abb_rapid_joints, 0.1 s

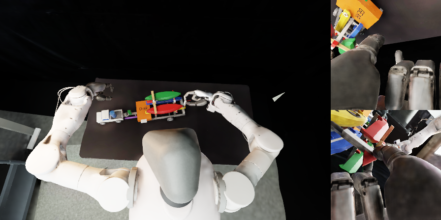R joints 78 -48 -5 76 -58 12 28, 473 -69 188, -36 83 -41, -93 -34 13, 9, tips -39 -88 189, -36 -106 193, -20 -80 98, 0 -81 92, 18 -88 81. L joints 114 -78 -32 85 -82 17 11, 489 389 219, 2 -35 -94, 99 12 -2, 33, tips -43 76 191, -41 121 197, -16 79 100, 3 80 94, 21 85 83. Camera 67 45 1156, 34 1 -94, 4 -100 0
T_ROB_R: MoveAbsJ [78.1,-47.5,-5.3,75.7,-57.9,12.0,27.5], vmax, fine, tool0;
T_ROB_R: g_MoveTo 8.6;
T_ROB_R: Set_thumb [-39.1,-88.2,189.3];
T_ROB_R: Set_index [-35.9,-106.1,193.1];
T_ROB_R: Set_middle [-20.5,-79.6,98.2];
T_ROB_R: Set_ring [-0.1,-80.7,92.5];
T_ROB_R: Set_little [18.2,-88.2,80.8];
T_ROB_L: MoveAbsJ [113.8,-77.6,-32.1,85.1,-81.5,17.1,10.5], vmax, fine, tool0;
T_ROB_L: g_MoveTo 32.7;
T_ROB_L: Set_thumb [-43.1,76.0,191.2];
T_ROB_L: Set_index [-40.7,121.0,196.7];
T_ROB_L: Set_middle [-16.2,79.4,100.4];
T_ROB_L: Set_ring [3.0,79.5,93.8];
T_ROB_L: Set_little [21.4,84.9,82.7];

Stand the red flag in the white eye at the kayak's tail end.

T_ROB_R: MoveAbsJ [77.6,-47.5,-5.2,76.1,-57.6,10.6,27.1], vmax, fine, tool0;
T_ROB_R: g_MoveTo 0.0;
T_ROB_L: g_MoveTo 35.2;
T_ROB_L: Set_thumb [-43.1,76.1,191.2];
T_ROB_L: Set_index [-40.6,120.7,196.7];
T_ROB_L: Set_middle [-16.1,79.3,100.5];
